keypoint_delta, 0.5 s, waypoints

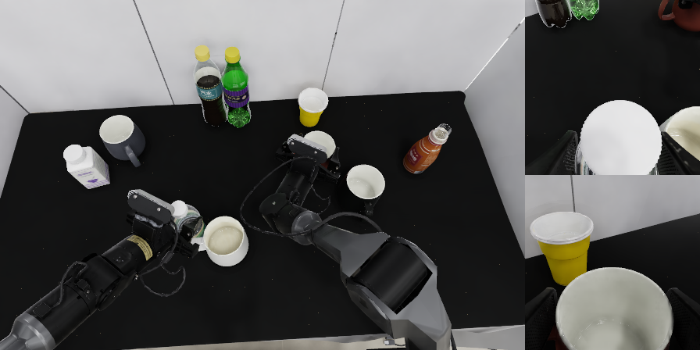R 126 669 390, 43 29 85, 89 -2 -45, 82. L -154 631 211, 36 65 67, 88 0 -47, 55. Camera 757, 0 90 43, 100 0 0

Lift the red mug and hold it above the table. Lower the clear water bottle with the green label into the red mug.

R523457465462504485401505557 L491430510467504513540503476
